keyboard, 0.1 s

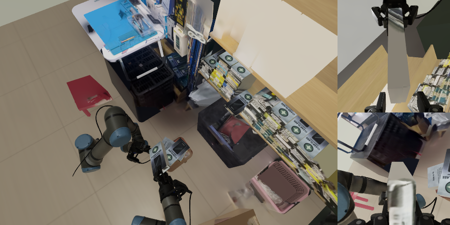R -37 1006 172, -22 47 86, 65 73 -23, 30. L -104 1113 308, 68 -69 -26, 65 73 -22, 45. Camera 1462, 0 90 45, 100 0 0

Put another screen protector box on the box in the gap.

R> r1 s1 x30 L> x1
